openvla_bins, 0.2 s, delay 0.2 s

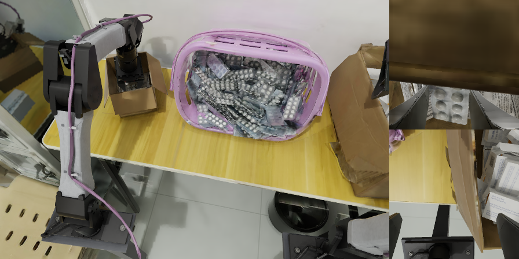R 423 -73 527, 8 9 99, 99 12 -9, 87. L -221 -141 890, -15 37 92, 97 -13 21, 36. Camera 716, 0 -54 -84

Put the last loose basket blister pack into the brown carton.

128 128 128 128 128 128 255 128 128 128 128 128 128 145
